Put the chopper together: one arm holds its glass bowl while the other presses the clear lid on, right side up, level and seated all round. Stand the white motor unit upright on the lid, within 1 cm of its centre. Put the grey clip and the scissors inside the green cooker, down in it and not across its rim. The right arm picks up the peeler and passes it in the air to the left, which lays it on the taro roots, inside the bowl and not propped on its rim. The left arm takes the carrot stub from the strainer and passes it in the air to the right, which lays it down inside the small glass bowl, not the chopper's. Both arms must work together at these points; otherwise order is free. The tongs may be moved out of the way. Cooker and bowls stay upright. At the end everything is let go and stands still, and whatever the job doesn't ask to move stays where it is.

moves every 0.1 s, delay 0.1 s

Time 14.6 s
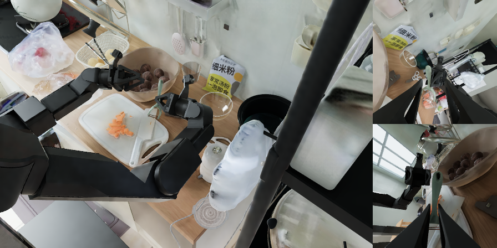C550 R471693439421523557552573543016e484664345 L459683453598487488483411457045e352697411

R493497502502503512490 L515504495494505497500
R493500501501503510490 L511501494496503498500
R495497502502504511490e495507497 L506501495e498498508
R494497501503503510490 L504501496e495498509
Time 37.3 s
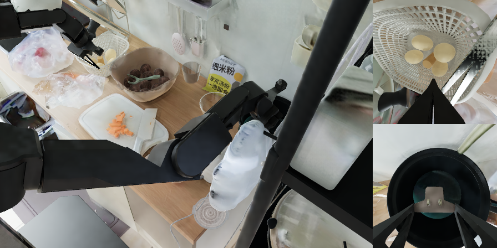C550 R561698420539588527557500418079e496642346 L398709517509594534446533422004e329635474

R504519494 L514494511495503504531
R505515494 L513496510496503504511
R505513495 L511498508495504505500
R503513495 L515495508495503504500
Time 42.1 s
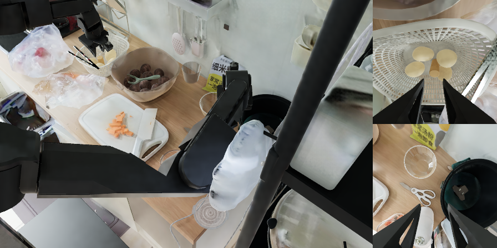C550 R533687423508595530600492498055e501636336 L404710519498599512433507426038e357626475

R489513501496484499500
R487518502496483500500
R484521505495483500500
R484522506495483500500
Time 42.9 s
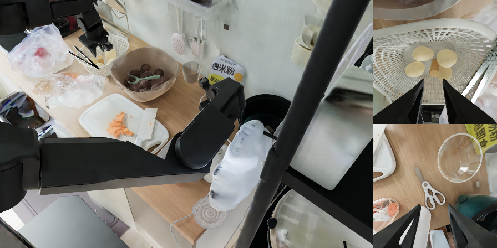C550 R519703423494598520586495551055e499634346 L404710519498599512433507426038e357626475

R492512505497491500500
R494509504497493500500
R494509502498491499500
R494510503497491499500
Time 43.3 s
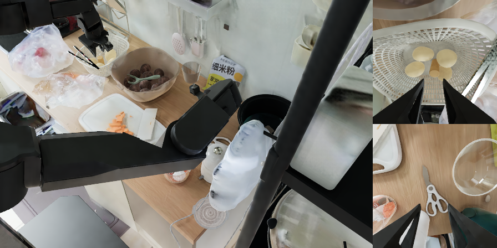C550 R515709423491598515576497565055e496634353 L404710519498599512433507426038e357626475

R493508504498492500500
R495505505499495500500
R498503503499496499500
R499504501498496499500
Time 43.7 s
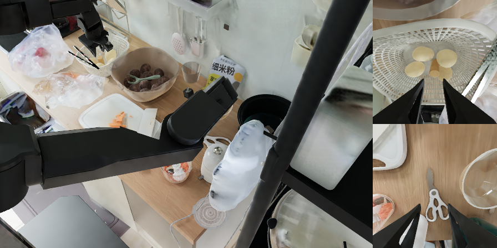C550 R511713424489599512569499573055e494633358 L404710519498599512433507426038e357626475

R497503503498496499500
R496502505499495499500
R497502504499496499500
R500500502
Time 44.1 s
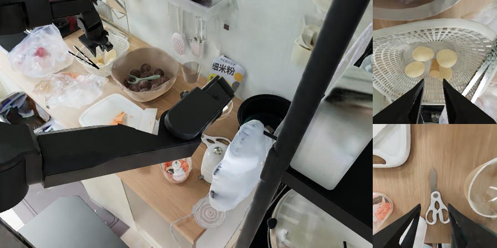C550 R510715424488599509564500577055e493632361 L404710519498599512433507426038e357626475

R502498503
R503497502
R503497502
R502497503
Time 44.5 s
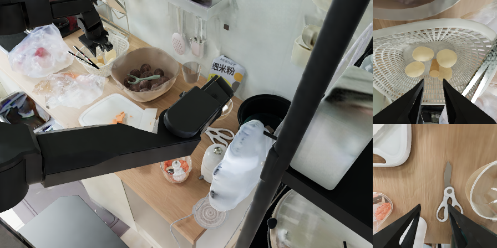C550 R510716424489599509563501577055e493632362 L404710519498599512433507426038e357626475

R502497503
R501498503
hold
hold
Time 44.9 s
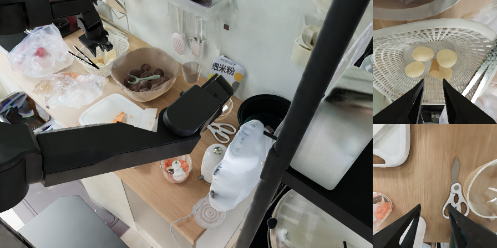C550 R510715425489599509563500577055e492632363 L404710519498599512433507426038e357626475

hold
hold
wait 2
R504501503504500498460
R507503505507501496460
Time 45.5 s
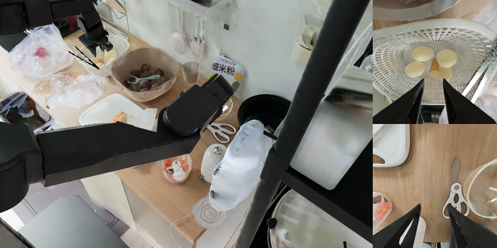C550 R510715425490599509564499577048e493632362 L404710519498599512433507426038e357626475

R506504504508500496460
R508507499508501496480
R508511496507501496500
R505511497507500497500
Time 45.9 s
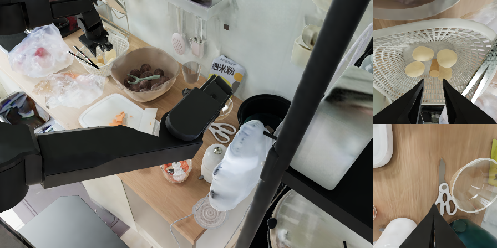C550 R514715430498598521564485576000e494633359 L404710519498599512433507426038e357626475

R504509500508501497500
R506509500508501496500
R506510498507501496500
R506510498507501496500
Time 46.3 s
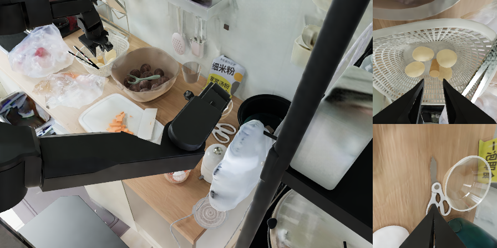C550 R518717433506594532563472572000e495635355 L404710519498599512433507426038e357626475

R506509499508501497500
R506510498507501497500
R506515498505501497500
R504518499504501498500
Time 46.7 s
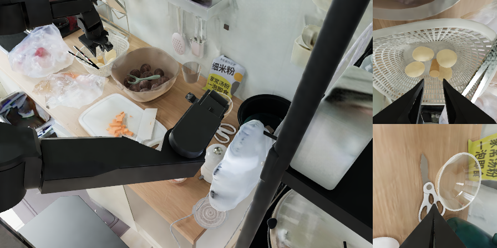C550 R521718435512590543561459568000e495638352 L404710519498599512433507426038e357626475

R501518498
R500520495
R496518499
R496517499
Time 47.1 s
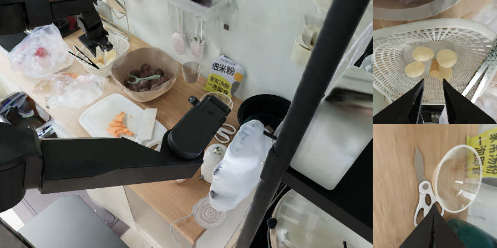C550 R524721436515588546561456566000e495639353 L404710519498599512433507426038e357626475

R497516497
R499516495
R498517496
R497517496
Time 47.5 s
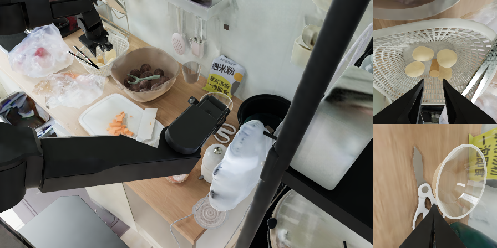C550 R524724437514588546561456566000e493640356 L404710519498599512433507426038e357626475

R496515496
R497511495
R497509494
R497509495
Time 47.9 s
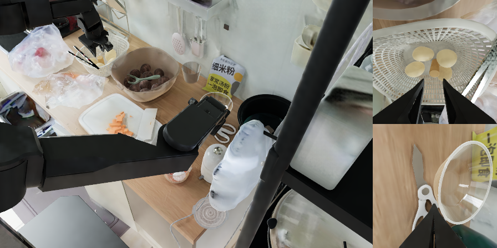C550 R524725438514588545561456566000e492641358 L404710519498599512433507426038e357626475

R496509495
R497508495
R497507496
R499503498
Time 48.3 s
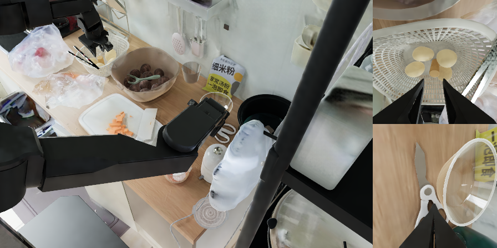C550 R523727437514588545561457566000e492641358 L404710519498599512433507426038e357626475

hold
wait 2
R496501494
R491502490498500501500
R483501486496499503500
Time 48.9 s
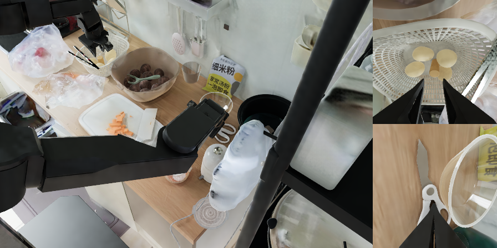C550 R522728436515589543561457567000e492642357 L404710519498599512433507426038e357626475

R484499481493500503500
R482500479493500504500
R482499481493500504500
R482499480492500504500
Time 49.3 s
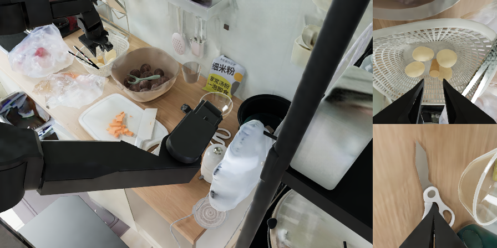C550 R516729429512593533564467570000e494643351 L404710519498599512433507426038e357626475

R482498481492500504500
R488491488496499503500
R495485495
R499471501500499503500
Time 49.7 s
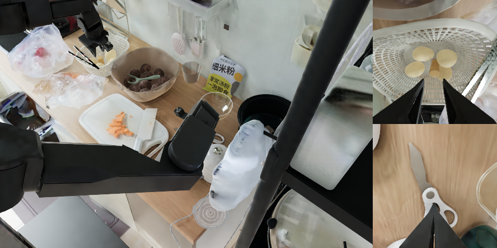C550 R509728423508597524565477573000e495643348 L404710519498599512433507426038e357626475

R498461504499497505500
R499464512500495507540
R501472516500495508540
R502486511498497507540
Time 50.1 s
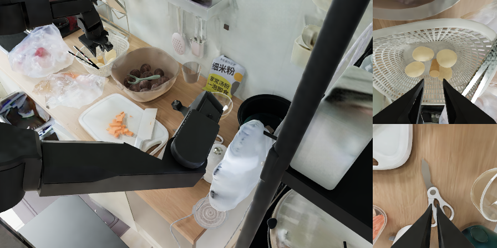C550 R506719423496598520562487577019e496639348 L404710519498599512433507426038e357626475

R498493511498497505524
R499492509498497504511
R503489508498498504500
R502488509499498504500
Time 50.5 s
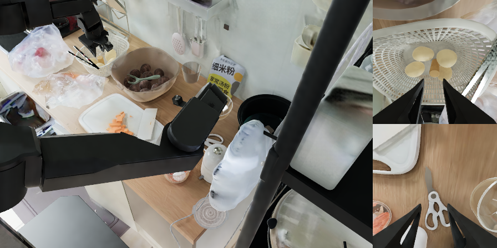C550 R503718425485597516559496581053e494636356 L404710519498599512433507426038e357626475

R501488510499497504500
R501491507499498502500
R504492506
R504493504
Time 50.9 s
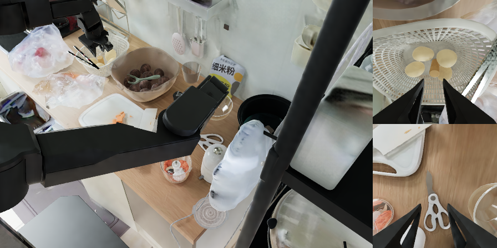C550 R502717427479597513556501583053e492632363 L404710519498599512433507426038e357626475

R504493504
R504493504
R502493504
R500496503
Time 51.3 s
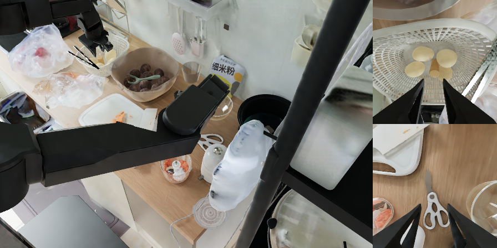C550 R504716427480597514557500582053e492632363 L404710519498599512433507426038e357626475

R499499501
R499499502
hold
hold
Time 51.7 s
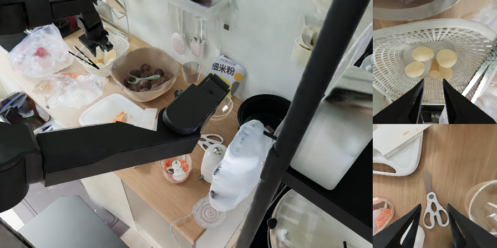C550 R503715427479597514557500582053e492631363 L404710519498599512433507426038e357626475

hold
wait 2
R500504497500495500500 L501506501
R499509495500491500500 L501513502
R497515495499489499500 L499516502
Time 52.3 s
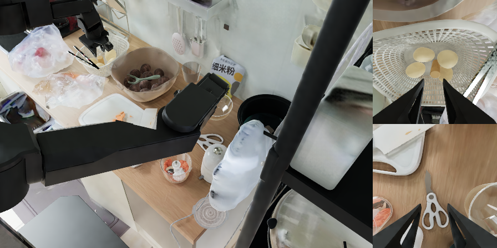C550 R503716427478597514553500585053e492631364 L405711520499599512433508426038e358626475

R495519496499487499500 L498516500
R495513498499492500500 L496511500
R498512498 L494511499
R501512499 L496510499
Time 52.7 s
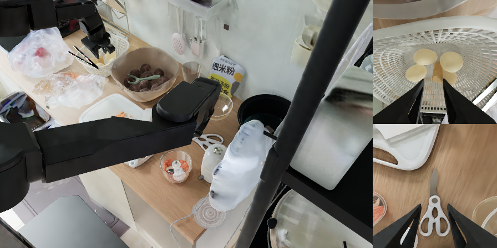C550 R502721426477597510541500591053e489631369 L406714521499599512433508426038e361627474

R501516497 L497510498
R498516497 L497510497
R496516496 L497511497
R496517494 L497512497
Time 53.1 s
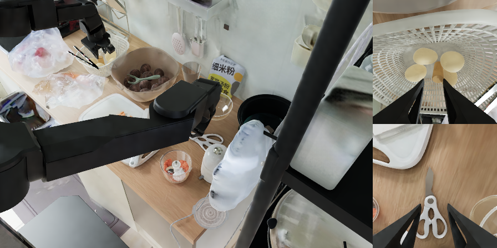C550 R503723427478597512541498591053e487631371 L406714521499599512433508426039e362627474

R497516494 L497514496
R497516494 L497516496
R496516494 L496518495
R496513494 L495518495
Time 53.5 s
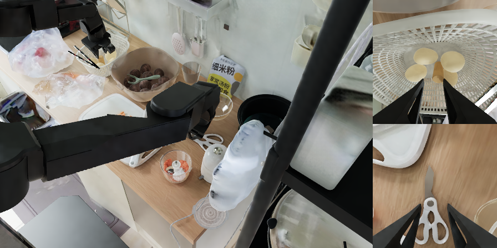C550 R503726427478597512541499591053e485633373 L406714522499599512433509426039e363627474

R496510495 L494518494
R496508495 L494518493
R496508495 L494518493
R495508496 L494518493
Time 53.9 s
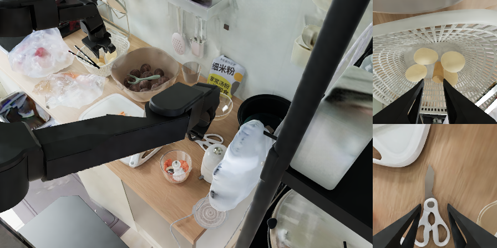C550 R504727427478597511542499591053e484633374 L406714522499599513433509426039e363627474

R495508496 L494518493
R496506497 L494518493
R498503498 L494518493
L494518493
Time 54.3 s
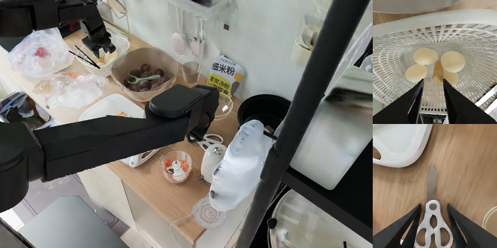C550 R503729426478597510542500591053e484634374 L406714522499599513433509426039e363627474

R498501500 L494518493
R498501500500500500460 L494518493
R498501500500500500460 L494518493
R499502500500499500472 L494518493
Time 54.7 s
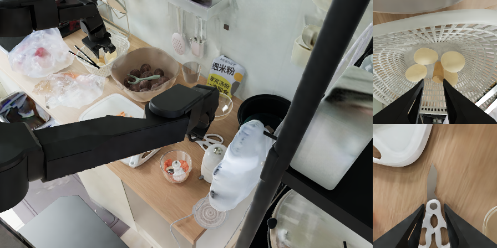C550 R503729426478597510542500591035e484634374 L406714522499599513433509426040e363627474

R498502499500499501483 L494518493
R498501500500500500483 L494518493
R498501500500500500483 L494518493
R495487500500501500490 L495513494
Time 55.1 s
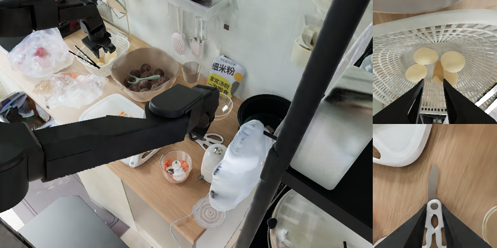C550 R503729426478597510542500591030e485634373 L406714522499599513433509426040e363627474

R492472499500502501490 L496508495
R494469501503501502490 L497506495
R496467501504505500490 L497503496499500502507
R487463504504508500490 L498500497499500501507
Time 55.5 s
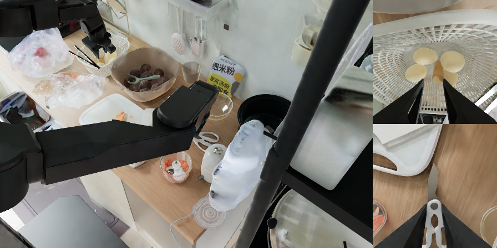C550 R499723425479597509545502589030e490634366 L406714522498599513433509426040e364627474

R477461507507507502490 L499497498499500500505
R482478500504504501490 L500497499
R487476498504507500490 L498498498
R490465501505513500490 L496498496
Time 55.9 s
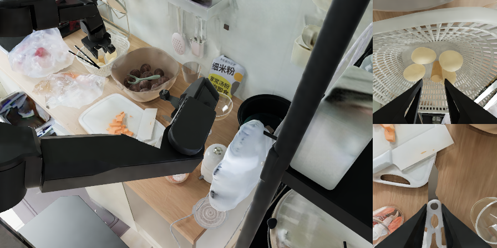C550 R491712427479597515555499584030e495637353 L406714521497599513433507426045e363627474

R493466499506510499490 L498499495
R500468497505512500490 L493500499
R505466498505516500490 L490502500
R511463498507517499490 L492503499
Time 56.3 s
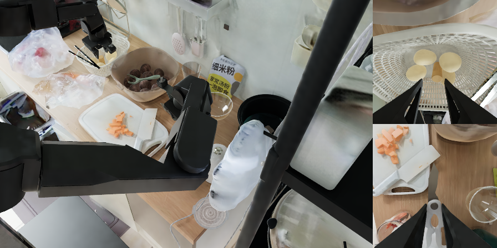C550 R489701428483595524571495570030e498638343 L407713520498599513432508427045e362626474

R513462497507518499490 L493503499e497499501
R514465496506518500490 L493503500e498498501
R513467497507517500490 L490501503
R521473497507518499490 L495499503
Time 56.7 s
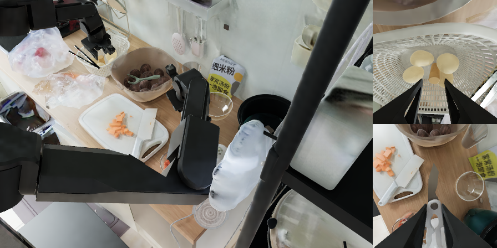C550 R494689428492593535588490546030e500638334 L406714520498599512433507426045e361626474

R527480496506518500490
R535487495505518500490
R540491495505519499490
R530494495503513499490
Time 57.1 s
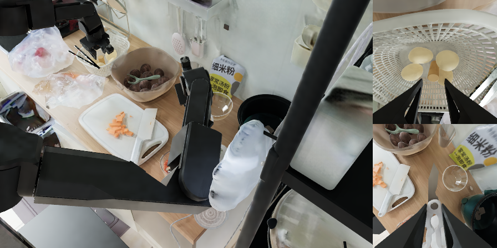C550 R503684428501590544597488522030e501638329 L404714520497599512433507426045e360626475

R532496494503513500490
R540496495504517500490 L502499500
R534497494502513500490 L502499500
R534496493502514500490
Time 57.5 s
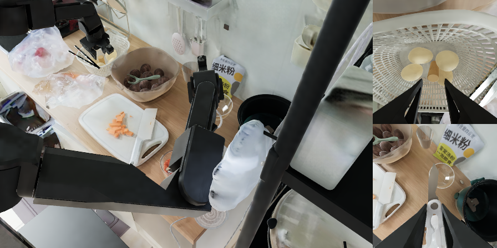C550 R514683428509588547599488503030e501639327 L405714520497599512433507426045e360626475

R540495494504518500490
R532495495503513499490
R532497495503513500490
R536496497505517500490
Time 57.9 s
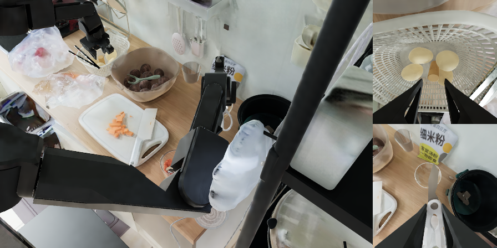C550 R525682427518586548598488485030e501640327 L405714520498599512433507426045e360626475

R531496495503514500490
R527497498503512501490
R532496501504516501490
R527496500503512500490
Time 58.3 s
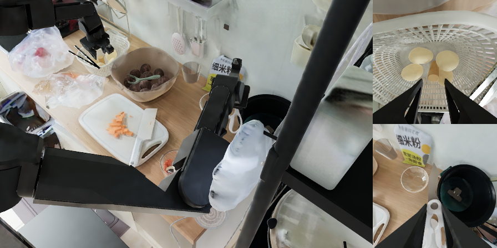C550 R536683425528584547593489465030e501640327 L405714520498599512433507426045e360626475

R528494500504512500490
R536491500505517500490
R528491501504513500490
R529488502504512500490
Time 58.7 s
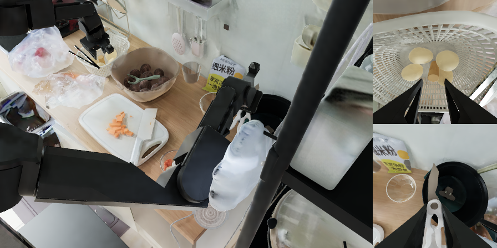C550 R547685424536582544584492447030e500641331 L405714520498599512433507426045e360626475

R535486502505516499490
R530486502505513499490e498497516 Le504496500
R525488502504511500490 Le504496500
R525490501504511501490 L496499503
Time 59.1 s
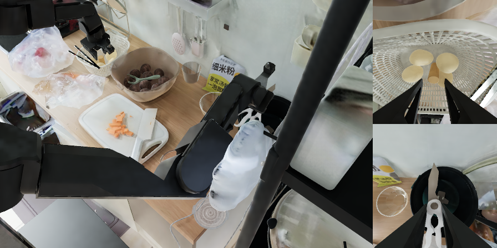C550 R557683424544580541574494433030e499641336 L405714520498599511433507426045e361625475

R525491501504511500490
R523487501504509500490
R519488501503508500490
R516489501503507500490
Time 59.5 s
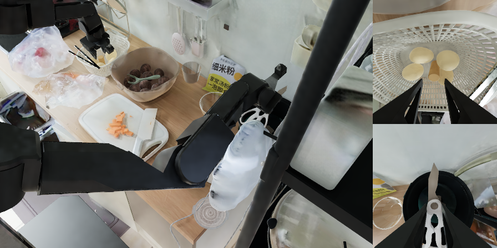C550 R564684424548579538565497424030e498640341 L405714520498599512433507426045e361625475

R513489503503505500490
R512488502502504500490
R512487502502505499490
R512487502503505499490
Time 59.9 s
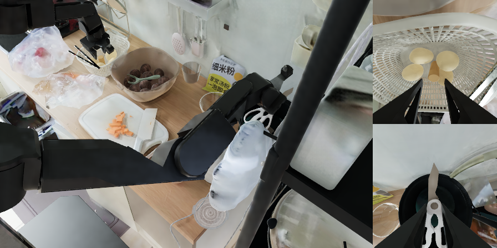C550 R567684423550579535560498420030e498638344 L405714520498599512433507426045e361625475

R510488503503504500490
R508488503502502500490
R506487503
R504488503
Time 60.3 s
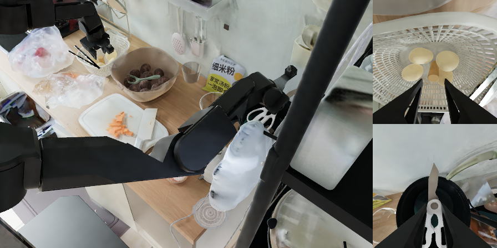C550 R570684423552579534556498417030e498637346 L405714520498599512433507426045e361625475

R503489504
R503488504
R503489504
R503490503
